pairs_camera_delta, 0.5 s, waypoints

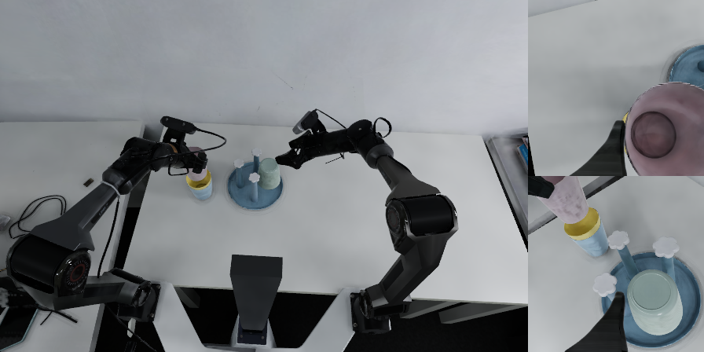R 64 -67 860, -76 11 64, 48 -56 67, 76. L -198 -50 841, 19 -1 98, 94 31 -17, 75. Camera 900, 2 -53 -85

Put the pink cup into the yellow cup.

R: position x=+4 y=+23 z=+11 rotation rx=+10.1 ry=+1.1 rz=-14.5 grip=-1 | L: position x=+1 y=-1 z=-2 rotation rx=+1.6 ry=+0.0 rz=-0.3 grip=-5
